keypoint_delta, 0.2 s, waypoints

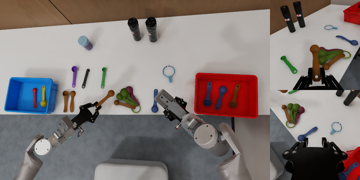R 13 726 74, -40 79 47, 66 -11 75, 36. L -298 772 77, 69 32 66, 66 10 -74, 18. Camera 861, -16 97 18, 99 17 0

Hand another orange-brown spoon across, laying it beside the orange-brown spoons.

R544514489525500531538504502 L477518474441502556457507521
